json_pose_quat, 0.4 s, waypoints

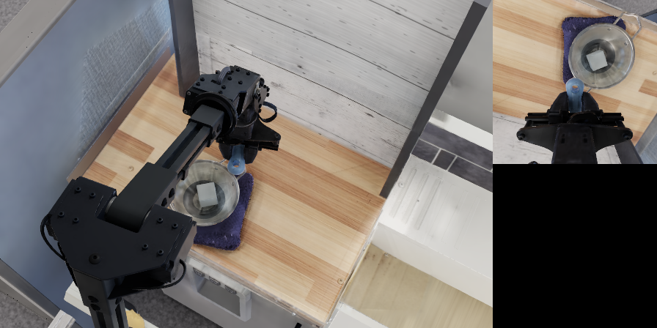R 314 42 81, -2 1 -100, -31 95 2, 16. Camera -7 -147 819, 38 21 -90, 49 -87 0
{"arm": {"position": [0.314, 0.042, 0.081], "rotation": [0.010, 0.158, -0.987, -0.007], "gripper": 0.016}}

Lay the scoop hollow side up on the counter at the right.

{"arm": {"position": [0.281, -0.038, 0.051], "rotation": [0.009, 0.028, -1.000, -0.004], "gripper": 0.000}}
